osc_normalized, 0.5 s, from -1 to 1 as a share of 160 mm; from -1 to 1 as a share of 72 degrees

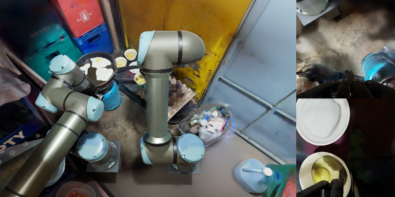R 579 -1 207, -5 20 -98, 22 -95 -21, 16. L 246 226 474, 10 -14 -98, 47 88 -8, 0. Camera -165 -46 1232, 48 3 -88, 2 -100 -2

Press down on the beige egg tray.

[-0.070, -0.095, 0.351, -0.004, 0.025, -0.064, 0.01, 0.260, -0.582, -0.314, -0.103, 0.025, -0.096, 1.00]
